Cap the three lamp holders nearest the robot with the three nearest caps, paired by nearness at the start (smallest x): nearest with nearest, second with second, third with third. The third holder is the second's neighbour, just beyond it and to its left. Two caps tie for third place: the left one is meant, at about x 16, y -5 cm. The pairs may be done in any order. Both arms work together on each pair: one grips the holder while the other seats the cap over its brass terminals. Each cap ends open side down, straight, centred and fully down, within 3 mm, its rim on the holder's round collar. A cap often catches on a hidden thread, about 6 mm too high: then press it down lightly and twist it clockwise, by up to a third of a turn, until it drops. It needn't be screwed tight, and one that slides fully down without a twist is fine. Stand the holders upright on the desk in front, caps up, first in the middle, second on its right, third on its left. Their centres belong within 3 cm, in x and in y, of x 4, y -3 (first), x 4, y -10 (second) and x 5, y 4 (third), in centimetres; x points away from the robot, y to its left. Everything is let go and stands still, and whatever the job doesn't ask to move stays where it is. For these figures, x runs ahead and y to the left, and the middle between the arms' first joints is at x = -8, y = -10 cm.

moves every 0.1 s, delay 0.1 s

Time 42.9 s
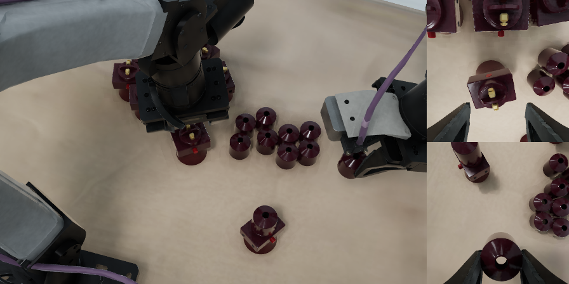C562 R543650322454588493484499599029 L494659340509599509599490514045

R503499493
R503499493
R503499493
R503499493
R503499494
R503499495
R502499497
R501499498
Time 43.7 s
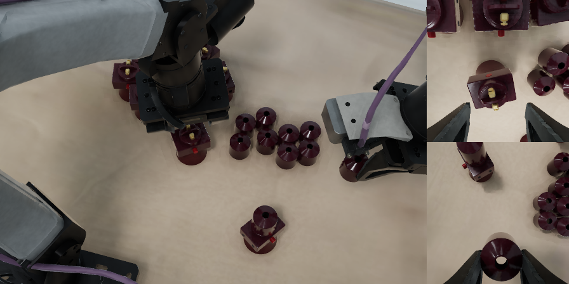C562 R544649320455589492484501599029 L494659340509599509599490514045

hold
hold
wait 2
L500504500498492500500
L499509500497483500500
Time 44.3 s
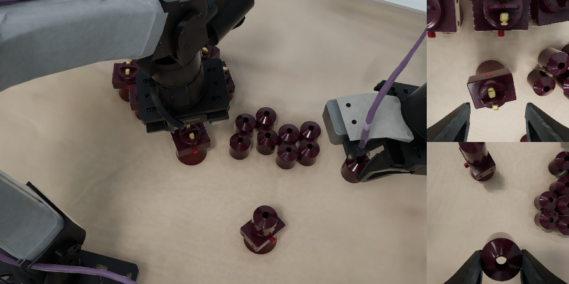C562 R544649320455589492484501599029 L494659340509599509598490515045

L498512500495481502500
L498512500494483503500
L499510500495488503500
L500506502497492502500
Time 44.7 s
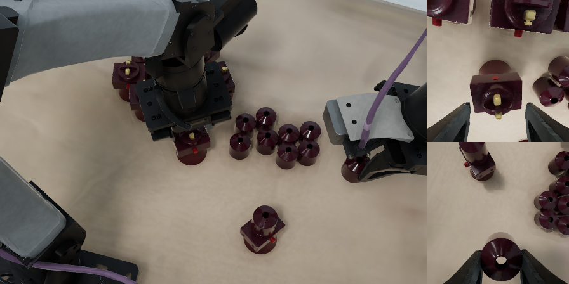C562 R544649320455589492484501599029 L493663339505600504595494529045

L500504502498496501500
L500502502499497501489
L500501501499499501489
L501499502500499500494
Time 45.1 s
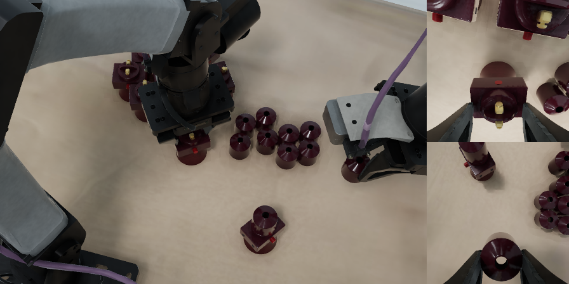C562 R544649320455589492484501599029 L493665339502600502594497534037

L500499502
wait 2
L500502501499499501500
L499505501498499502500
L500506501497499502500
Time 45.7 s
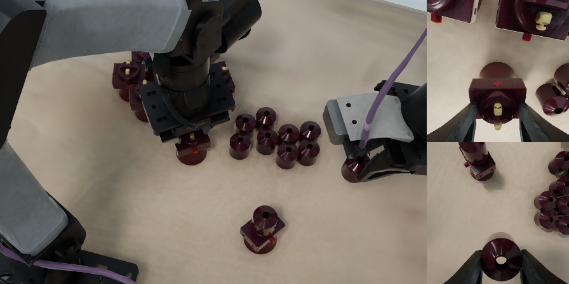C562 R544649320455589492484501599029 L494666339502600501594498534035

L499504501
L500502501
L500502500500500500466
L500502500500500500466
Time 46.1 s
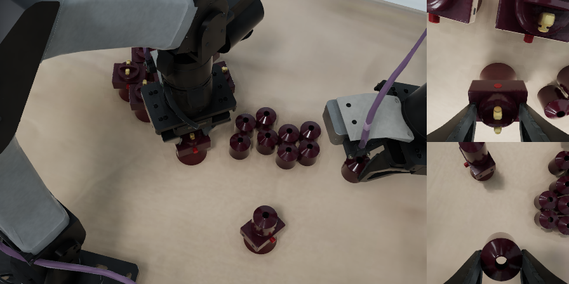C562 R544649320455589492484501599029 L494666339501600500594500534032

L500502500499500500472
L499503500499500500472
L499502500499500500472
L500502499
L500502499
L500502499
L500502499
L500502499
L500502499
L500502499
L500502499
L500502499
R504501514 L501491490504504496490
R508501528 L503479481509507491490
R508501528 L502479481509507491490
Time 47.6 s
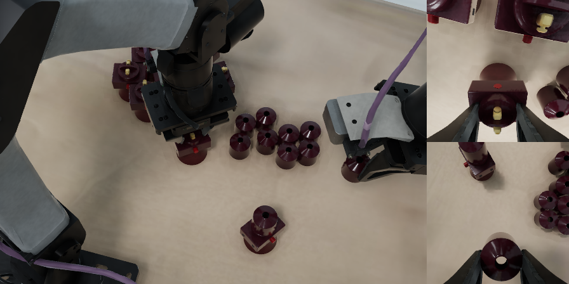C562 R545649322455589492484501599029 L494665338502600502595497532029

R509501531501500501490 L506480474506497495490
R508501529 L507490467500487500490
R506501525 L503498469497487503490
R505501523 L499498467496482503490
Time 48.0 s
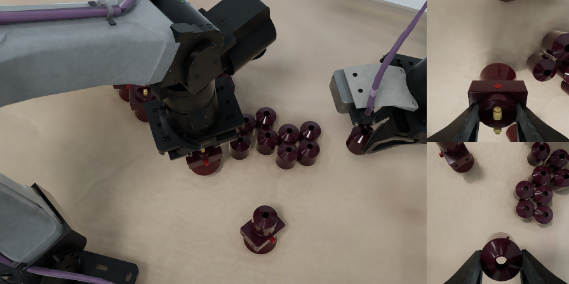C562 R547649332455589493485500599029 L499660329507600506594491532029

R505502518500499501490 L498497468497479503490
R505501517 L497497470498481503490
R503502511 L497500472497480503490
R501502505500499501490 L494504477497479503490
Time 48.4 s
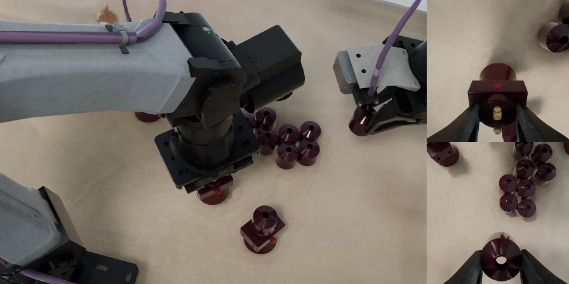C562 R549649336455589494485499599029 L501660320505600504589494546029

R500502503 L494506478497480503490
R500502503 L494505483498485503490
R500502503 L494507488498485503490
R500502503 L494508491497486503490
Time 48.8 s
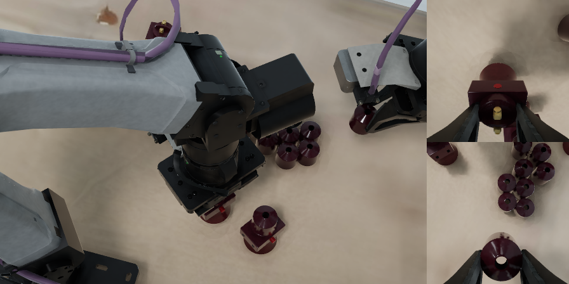C562 R549649336455589494484499599029 L501661316503600503581496558029

R500502503500500502490 L494510492497487503490
R500502503 L495510492497488502490
R499501503 L496508492497490501490
R499500502 L496508493498493501490
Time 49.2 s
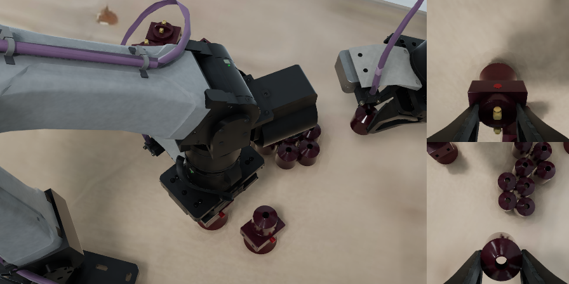C562 R549649337455589494484499599029 L501664314500600501573499568029

R498500502 L496508493498496501490
R498500502 L496508494
R498500502 L496505495
R498500502 L496503495
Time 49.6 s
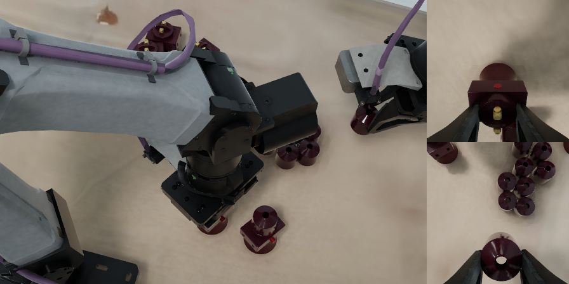C562 R549649337455589494484499599029 L501666314500600501571500570029

R498500502 L496502495
R498500502 L496502495
R498500502 L496502495
R499500502 L496502495
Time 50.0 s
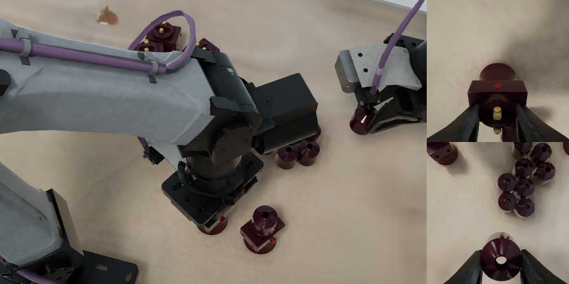C562 R549649337454589494484499599029 L501666314500600501571500571029

R500500502 L496502495
R500500502 L496502495
R500500502 L496502496
R500500502 L496502497
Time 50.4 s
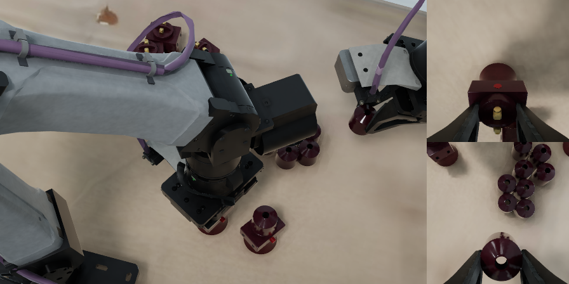C562 R549649337454588494484499599029 L501666314500600501570499571029

R500500502 L496502497
R500500502 L496502497
R500500502 L496502497
R500499502 L496502497
L496502497
R500499501502500501490 L497498497499500501540
R500500501 L498494498499500501540
L498494498499500501538
R501500499 L498495499499500501508
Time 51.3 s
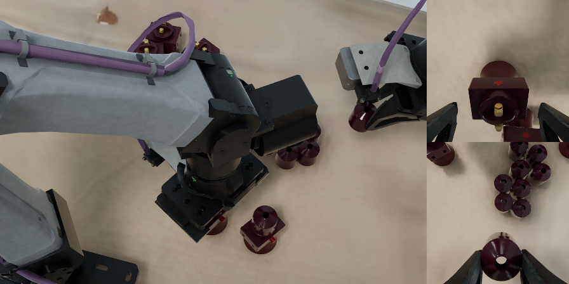C562 R549649338453588495484497599029 L501666313500600500571500571068

R501500498501501501490 L501496502494500495500
R501501498 L504498505488500489500
R491500493 L505499505484501484500
R481500487501500501490 L506499503482502480500
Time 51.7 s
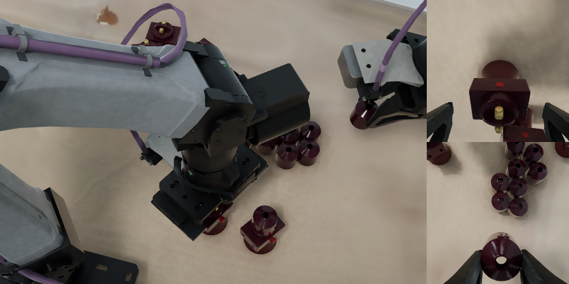C562 R549649338452588496485496599029 L501666314504600493569502573074

R470499480 L508498499482505478500
R460496477 L509497498483505477500
R467494483502502501490 L510496497488506481500
R468495484502503501490 L508497496487505482500
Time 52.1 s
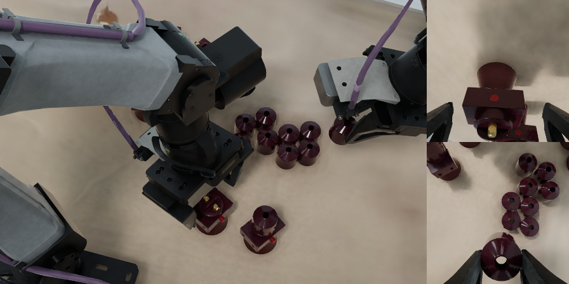C562 R541650333452588495482496598029 L501668315521595477567503574074

R467497484502504501490 L507497496486505482500
R470498484501503501490 L505498498488503485500
R467496484502504501490 L505497497488504483500
R466496485502505501490 L505497497487504481500
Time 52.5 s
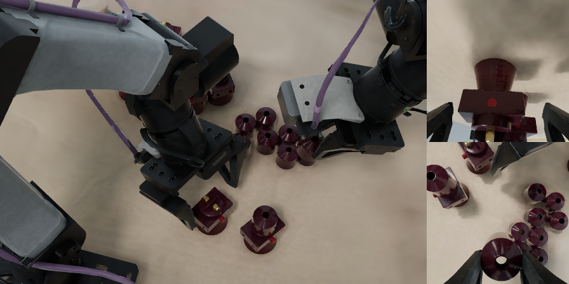C562 R531650327451587496482495598029 L501668315534587465568503573074

R470498485502504500490 L504497498488503484500
R470498485502504500490 L504496496487503483500
R472499487502505500490 L504494496488503482500
R474500487502504499490 L502494497488502483500
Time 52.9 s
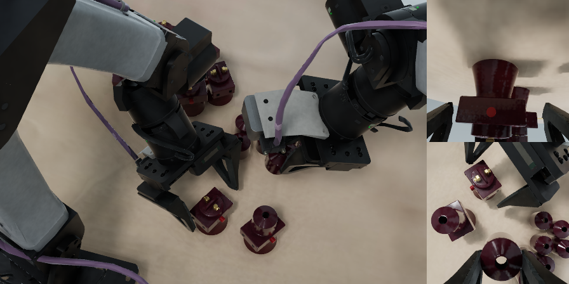C562 R519649321450586496482494598029 L502670314546575453569503572074

R478501490503505499490 L501494497493501488500
R483502494503506499490 L501494498497502493500
R486503495503505499490 L500494499500501496500
R488502497504504499490 L499496499
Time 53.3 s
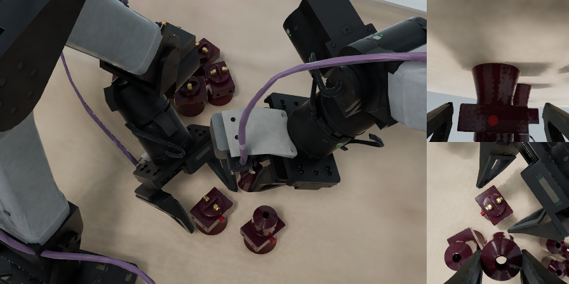C562 R512650317450586495483496598029 L502670314550570449571501571074

R490501498504504499490 L498496499
R493502499504504499490 L499496500
R495503499504503499490 L499495501
R496505499504503499490 L499495500
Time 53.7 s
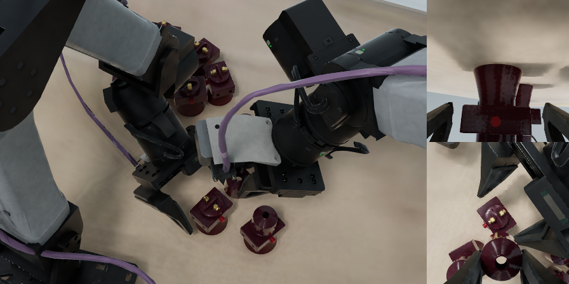C562 R509651316450586496484496599029 L501670314550570449571501571074

R495505499504502499490 L500495500
R496505500504502499490 L500495500
R497503501504502499490 L500495500
R499502501504502499490 L500495500
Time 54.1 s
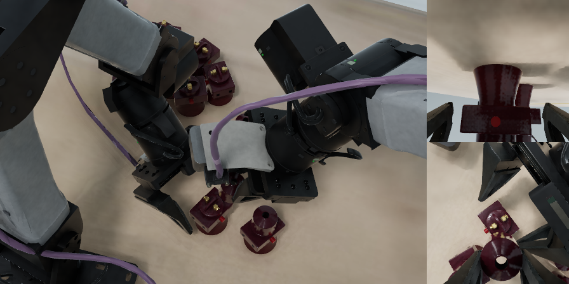C562 R508652315450586496484495599029 L501670314550570449571501571074

R500502501503502499490 L500495500
R501502501503502499490 L500495500
R501501501503502499490 L500496500
R501501500503501499490 L500496500
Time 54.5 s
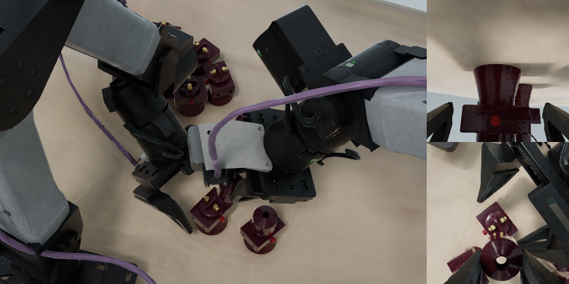C562 R507652315449586497485495599029 L501670314551569449571501571074

R501501500503501499490 L500496500
R501501500503501499490 L500497500
R501501500503501499490 L500497500
R501501500503501499490 L501497500
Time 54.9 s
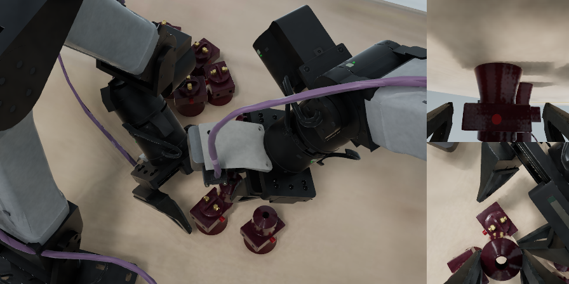C562 R507652315450586497485495599029 L501670314551569448571501571074

R501500501503501499490 L501497500
R500499502503501499490 L501497500
R500499502 L501497500
L501497500
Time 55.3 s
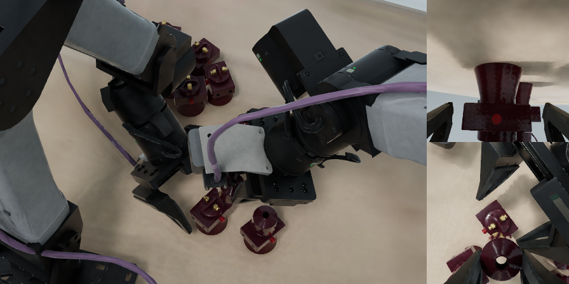C562 R508653315450587499485493599029 L501670314551569448571501571074

L500498500
hold
hold
L500501500500500501490
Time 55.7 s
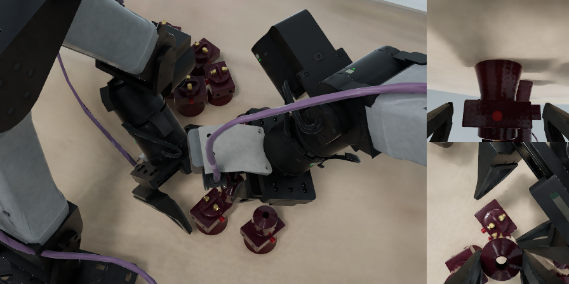C562 R508653315451587499486493599029 L501669314551568448571501571074

L500502500499500501490
L500502500499500501460
L500502500499500501460
L500502500499500501460
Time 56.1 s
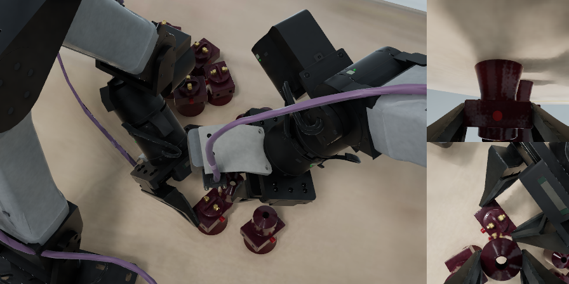C562 R508653315451587500486492599029 L501669314551568448571501571047

L500503500499500501460
L500503500499500501460
L500503500499500501460
L498505501500501502490
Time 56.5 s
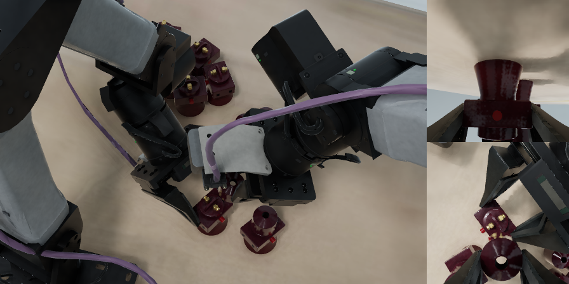C562 R508653315451587500486492599029 L501669314552568448570501571047

L497508502501501503490
L495510503503502504490
L494512503503502505490
L494512503503502505490
L494511503503502505490
L495511503503502505490
L495511503503501504490
L495511503503501504490
L495511503503502504490
L495511503503502504490
L495511503503502504490
L495511503503501504490
L495511503503501505490
R493501499499498500490 L495510503503502504490
R486503497498495499490 L495510503503502504490
R482508497497494498490 L495510503503502504490
R482511500496495497490 L495510503503501504490
R487508504497497498490 L495510503503501504490
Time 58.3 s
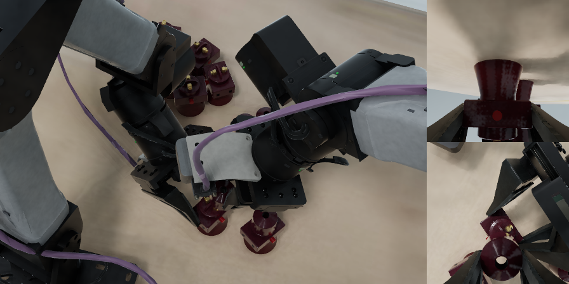C562 R504654313452588495481495598029 L501669314552568448570501571047

R492508505497499498490 L495510503503501504490
R495509506497500498490 L495510503503502504490
R496511505496500497490 L495511503503502504490
R497511503496500497490 L495510503503501504490
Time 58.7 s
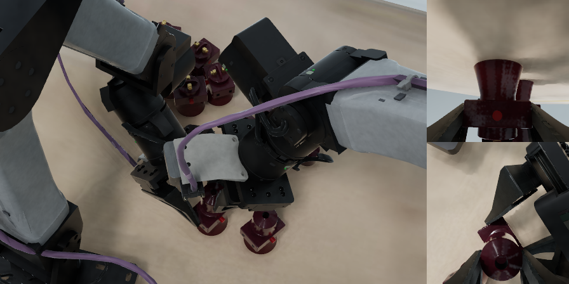C562 R502657314454588492479498598029 L501669314552568448571501571047

R498510502497500497490 L495510503503501504490
R499509502498500498490 L495510503503501504490
R499511502 L495510503503502504490
R499512501497500498490 L495510503503502504490
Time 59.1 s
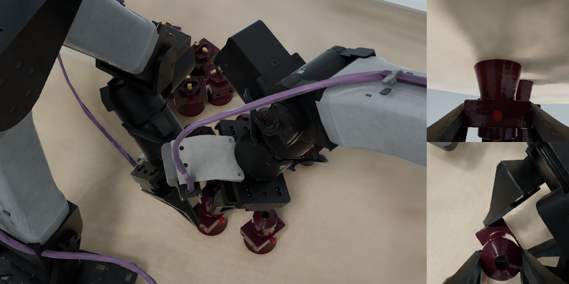C562 R502659314455589491479499598029 L501669314552568448571501571047

R499512502497500498490 L495510503503501504490
R499512502498500498490 L495510503503501504490
R499512502498500498490 L495510503503501505490
R499512501 L495510503503501505490
R499512502 L495510503503501504490
R499512502 L495510503503501504490
R499512501 L495510503503501505490
R499512501 L495510503503501505490
R499512502498508498490 L495510503503501504490
R500513502498516498490 L495510503503501504490
